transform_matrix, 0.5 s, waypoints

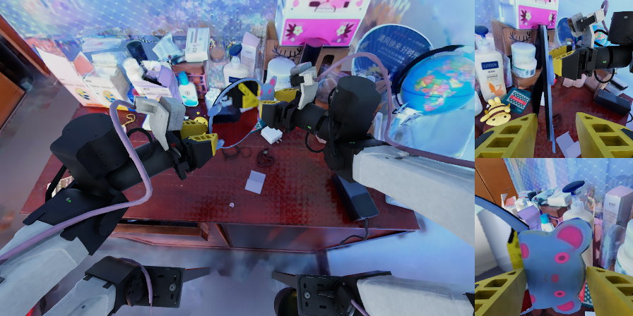R 404 -61 195, 64 74 -19, 72 -67 -20, 55. L 279 73 229, 63 -76 -19, -72 -65 23, 35. Camera 54 -3 556, 47 4 -88, 5 -100 -2
right matrix: 0.273 0.716 0.642 0.404 0.006 -0.669 0.744 -0.061 0.962 -0.199 -0.187 0.195; gripper: 0.055
left matrix: 0.293 -0.722 0.627 0.279 0.009 -0.654 -0.757 0.073 0.956 0.227 -0.186 0.229; gripper: 0.035

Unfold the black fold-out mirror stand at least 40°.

right matrix: 0.282 0.710 0.645 0.404 0.007 -0.674 0.739 -0.061 0.959 -0.203 -0.195 0.192; gripper: 0.014
left matrix: 0.272 -0.751 0.602 0.288 0.009 -0.623 -0.782 0.064 0.962 0.219 -0.163 0.226; gripper: 0.026
